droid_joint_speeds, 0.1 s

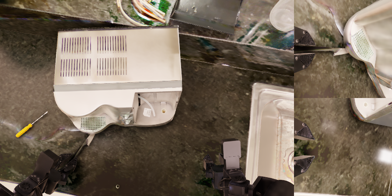R joints -19 -67 55 -131 -91 31 -52, 329 -187 88, 45 12 -88, 26 -97 0, 33. L joints 52 43 8 -128 29 29 -2, 246 287 24, 56 -24 -79, -40 -92 0, 16. Camera 172 7 1138, 29 5 -96, 18 -98 0

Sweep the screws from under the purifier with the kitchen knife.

[0.00, 0.00, 0.00, 0.00, 0.00, 0.00, 0.00, 0.67, -0.21, -0.02, -0.22, -0.10, -0.01, 0.22, 0.17, 1.00]
